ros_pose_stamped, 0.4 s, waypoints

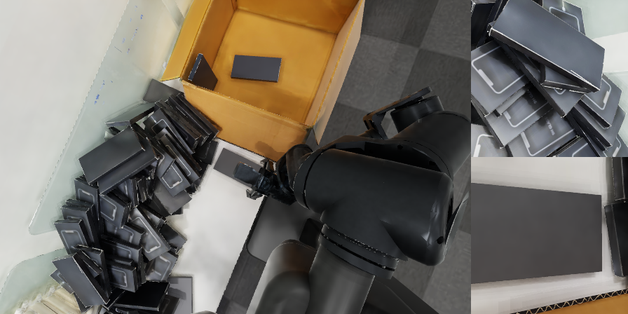R 183 -185 41, 47 -3 -88, -7 -100 0, 107. L 354 324 283, 77 -22 -59, -29 -96 -1, 107. Camera 107 -203 851, 21 -3 -98, -91 -38 -18
right_pose: {position: {x: 0.1827, y: -0.1851, z: 0.0414}, orientation: {x: 0.970, y: -0.035, z: 0.242, w: 0.008}}
right_gripper: {position: 0.1066}
left_pose: {position: {x: 0.3540, y: 0.3243, z: 0.2834}, orientation: {x: 0.883, y: -0.133, z: 0.447, w: 0.059}}
left_gripper: {position: 0.1066}

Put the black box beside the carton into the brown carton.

right_pose: {position: {x: 0.2056, y: -0.1860, z: 0.0261}, orientation: {x: 0.969, y: -0.035, z: 0.244, w: 0.008}}
